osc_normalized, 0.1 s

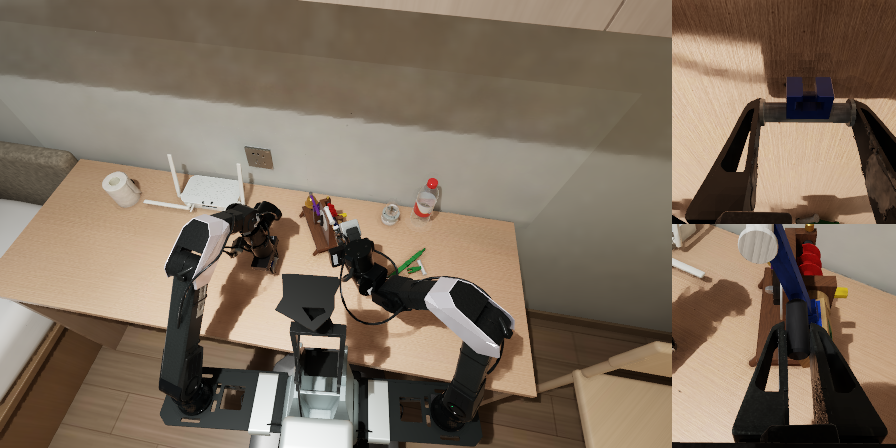R 357 -27 206, 86 37 -34, 40 -92 0, 12. L 349 173 32, -2 -20 -98, 99 -13 0, 49. Camera -130 -29 989, 56 2 -83, 5 -100 2

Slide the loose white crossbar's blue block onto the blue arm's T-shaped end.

[0.017, -0.041, -0.003, 0.000, 0.000, 0.000, 1.00, 0.020, -0.042, 0.019, -0.047, -0.082, -0.170, 0.87]
